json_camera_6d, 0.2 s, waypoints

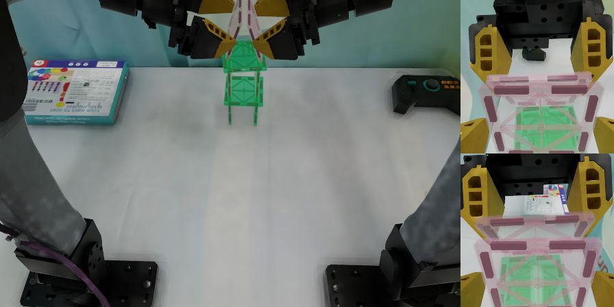R 48 -206 520, -93 15 33, 4 -86 51, 73. L -3 -208 517, 95 16 27, -1 88 -47, 73. Camera 548, -2 -53 -85
{"right": {"position": [0.048, -0.206, 0.520], "rotation": [-0.363, -0.485, -0.796, 0.038, -0.861, 0.507], "gripper": 0.073}, "left": {"position": [-0.003, -0.208, 0.517], "rotation": [0.317, -0.443, -0.839, -0.013, 0.882, -0.471], "gripper": 0.073}}

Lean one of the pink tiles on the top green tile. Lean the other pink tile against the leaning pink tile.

{"right": {"position": [0.045, -0.202, 0.526], "rotation": [-0.362, -0.499, -0.788, 0.032, -0.851, 0.524], "gripper": 0.032}, "left": {"position": [-0.001, -0.202, 0.529], "rotation": [0.327, -0.490, -0.808, -0.015, 0.852, -0.523], "gripper": 0.032}}
